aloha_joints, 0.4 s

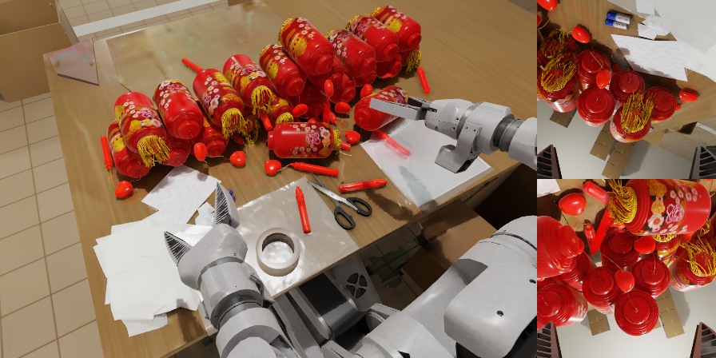R joints -143 -62 116 -164 -9 20 71, 371 -278 247, 93 -1 -37, 14 94 31, 119. L joints 135 64 -106 -163 7 -18 -70, 376 232 235, 91 -13 -39, -5 91 -41, 119. Camera 55 287 749, 48 -33 -81, -56 -83 0
[2.352, 1.112, -1.845, -2.848, 0.118, -0.314, -1.225, 0.99, -2.493, -1.081, 2.022, -2.854, -0.164, 0.342, 1.246, 0.99]

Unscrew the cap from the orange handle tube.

[2.150, 1.110, -1.616, -2.808, 0.057, -0.257, -1.190, 0.99, -2.493, -1.081, 2.022, -2.854, -0.164, 0.342, 1.246, 0.99]
